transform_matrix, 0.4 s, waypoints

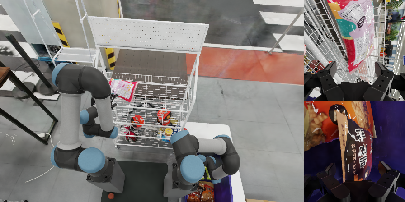R 28 -453 315, -72 10 -69, -69 7 72, 85. L 451 239 986, 78 -48 -40, 34 -21 91, 75. Camera -196 -40 1943, 57 2 -82, 8 -100 3
right matrix: -0.119 -0.689 -0.715 0.028 -0.993 0.066 0.101 -0.453 -0.023 0.722 -0.692 0.315; gripper: 0.085
left matrix: 0.526 0.344 0.778 0.451 0.850 -0.213 -0.481 0.239 0.000 0.914 -0.405 0.986; gripper: 0.075

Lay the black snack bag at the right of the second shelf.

right matrix: -0.104 -0.692 -0.715 0.030 -0.994 0.047 0.099 -0.457 -0.035 0.721 -0.692 0.333; gripper: 0.074
left matrix: 0.525 0.345 0.778 0.451 0.851 -0.212 -0.480 0.239 0.000 0.914 -0.405 0.986
